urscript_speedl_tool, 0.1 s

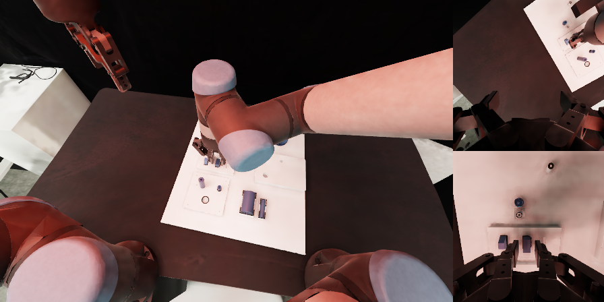R -17 501 276, 0 100 -1, 98 0 -20, 24. L -214 239 314, -1 100 2, 71 2 -70, 85. Camera 548, 2 85 52, 100 -2 0

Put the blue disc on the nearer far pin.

speedl(in_tool([0.039, 0.055, -0.095, 0.00, 0.00, 0.00]), a=5) # right
rq_move(105) # right
speedl(in_tool([0.000, 0.000, 0.000, 0.00, 0.00, 0.00]), a=5) # left
rq_move(0) # left
